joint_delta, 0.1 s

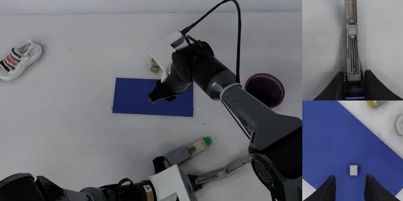R joints 30 126 -101 3 54 -9, 425 -40 53, 21 15 -97, 60 -80 1, 26. L joints -56 113 -38 20 -41 -10, 208 -86 15, 29 -79 -54, -94 -34 -1, 18. Camera 1 8 868, 44 0 -90, -1 -100 0

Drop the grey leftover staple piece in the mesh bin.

R500500500500500500499 L497501501491496511485
